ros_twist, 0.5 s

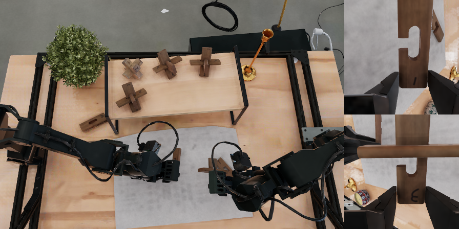R -120 -103 134, 3 60 -80, -1 -80 -60, 28. L -77 14 76, -5 -71 -70, -14 -69 71, 28. Camera -201 26 926, 35 -2 -94, -2 -100 1

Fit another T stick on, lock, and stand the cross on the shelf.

right_twist: {linear: {x: 0.000, y: 0.000, z: 0.000}, angular: {x: 0.00, y: 0.00, z: 0.00}}
right_gripper: {position: 0.000}
left_twist: {linear: {x: 0.003, y: -0.013, z: 0.014}, angular: {x: -0.37, y: -0.48, z: -0.39}}
left_gripper: {position: 0.000}
